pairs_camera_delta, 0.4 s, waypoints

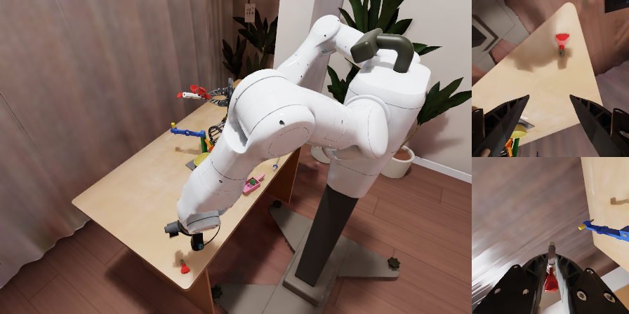R -114 -240 1087, -99 -4 13, -2 99 12, 10. L -151 224 851, -27 41 87, -92 17 -36, 74. Camera 856, 0 -72 -69

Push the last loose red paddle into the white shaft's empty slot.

R: position x=+0 y=+0 z=+0 grip=-10 | L: position x=-5 y=+47 z=-17 rotation rx=-4.6 ry=+2.3 rz=-4.9 grip=+1
